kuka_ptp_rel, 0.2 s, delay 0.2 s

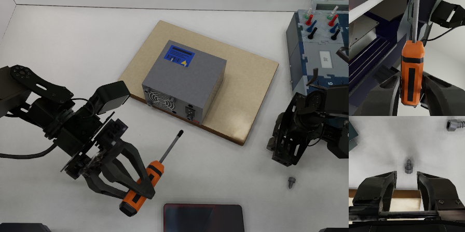R joints 10 11 50 18 25 110, 276 -206 42, 8 16 -98, -90 43 0, 30. L joints -19 -13 48 -59 85 18, 113 62 265, -51 -73 -46, 2 -54 84, 24. Camera 22 -6 677, 44 4 -89, 2 -100 -4

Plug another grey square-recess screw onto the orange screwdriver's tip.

R: PTP_REL {A1 -0.02, A2 1.24, A3 -0.27, A4 1.59, A5 -1.07, A6 -1.75}
R: GRIP(29.8)
L: GRIP(0.0)
